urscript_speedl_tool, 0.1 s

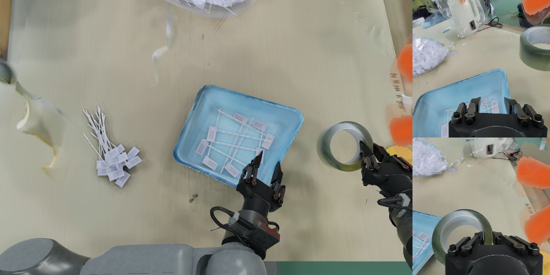R 331 676 154, 0 68 73, 100 0 0, 19. L 133 714 127, 32 54 78, 83 23 -50, 45. Camera 853, -1 97 24, 100 1 0

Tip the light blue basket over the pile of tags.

speedl(in_tool([-0.008, 0.000, -0.001, 0.00, 0.00, 0.00]), a=5) # right
rq_move(255) # right
speedl(in_tool([0.011, 0.052, 0.007, 0.02, 0.03, 0.02]), a=5) # left
rq_move(130) # left
